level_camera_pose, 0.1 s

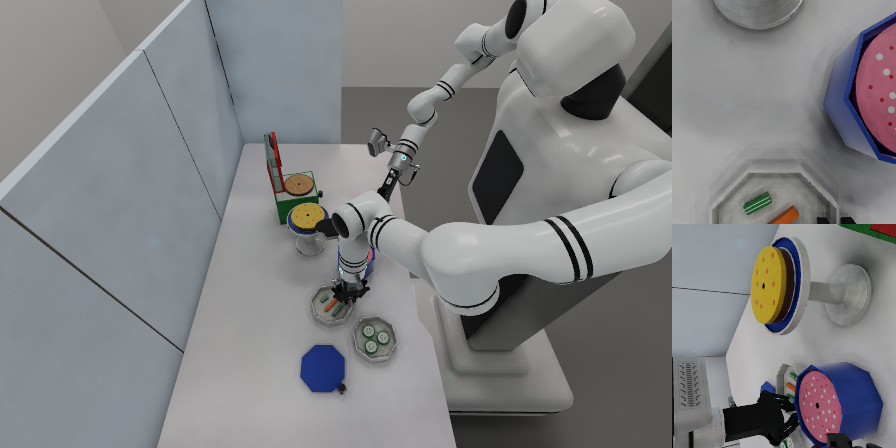R 106 614 537, -45 47 -76, 23 88 41, 0. L 37 710 337, 0 100 0, 97 0 24, 13. Camera 730, 0 77 64, 100 0 0
R526654384455547424523588541000 L509677334500600500597500524013

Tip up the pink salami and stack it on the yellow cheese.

L509675334500600500597500524018
